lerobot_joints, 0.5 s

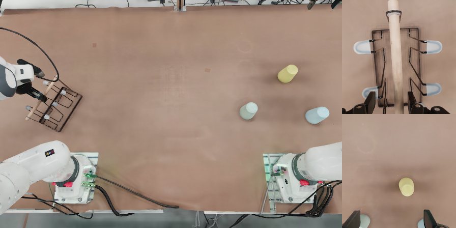R joints -2 5 1 -91 0 94 -2, 579 -533 402, -7 0 -100, 2 -100 0, 84. L joints 26 -25 -3 -161 -1 136 50, 322 665 174, -2 2 -100, -46 -89 -1, 46. Camera -42 32 1050, 30 2 -95, -1 -100 -3
{"right_j1.pos": -1.9, "right_j2.pos": 5.3, "right_j3.pos": 1.0, "right_j4.pos": -91.2, "right_j5.pos": -0.2, "right_j6.pos": 93.7, "right_j7.pos": -1.6, "right_grip.pos": 99, "left_j1.pos": 25.6, "left_j2.pos": -25.2, "left_j3.pos": -2.8, "left_j4.pos": -160.7, "left_j5.pos": -0.8, "left_j6.pos": 135.8, "left_j7.pos": 50.4, "left_grip.pos": 55}

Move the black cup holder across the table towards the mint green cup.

{"right_j1.pos": -1.9, "right_j2.pos": 5.3, "right_j3.pos": 1.0, "right_j4.pos": -91.2, "right_j5.pos": -0.2, "right_j6.pos": 93.7, "right_j7.pos": -1.6, "right_grip.pos": 99, "left_j1.pos": 24.5, "left_j2.pos": -25.7, "left_j3.pos": -3.2, "left_j4.pos": -161.8, "left_j5.pos": -2.9, "left_j6.pos": 136.9, "left_j7.pos": 49.0, "left_grip.pos": 55}
